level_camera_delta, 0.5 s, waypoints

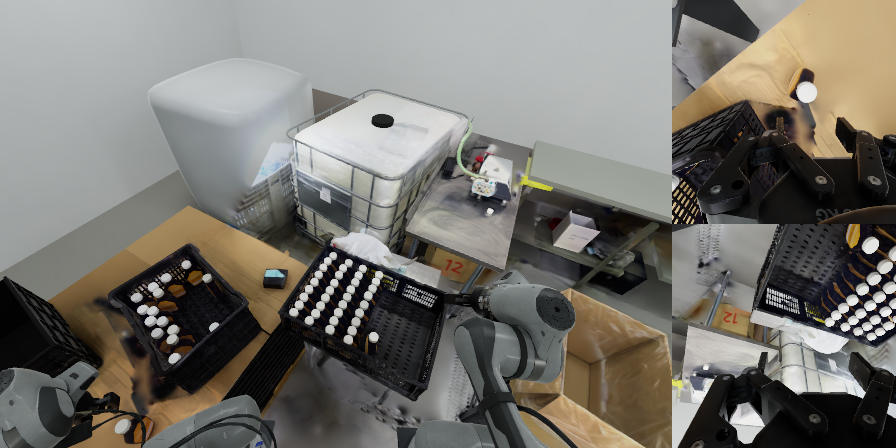R 395 730 378, 0 87 50, -100 -2 5, 87. L -638 946 121, 1 100 0, -92 1 -39, 60. Camera 1228, 2 73 68, 100 -3 0

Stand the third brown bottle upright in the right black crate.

L490500484499500500499
